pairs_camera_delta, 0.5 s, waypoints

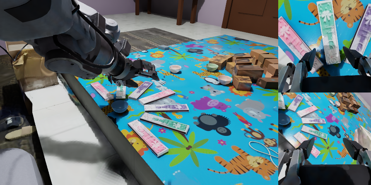R 23 -29 583, 53 25 81, 84 -25 -48, 72. L -109 -50 1036, 6 70 71, 100 -2 -6, 64. Camera 530, 0 -87 -49

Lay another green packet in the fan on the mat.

R: position x=+1 y=+0 z=+0 grip=+1 | L: position x=-68 y=-111 z=-48 rotation rx=+6.4 ry=+28.4 rz=-1.3 grip=+8
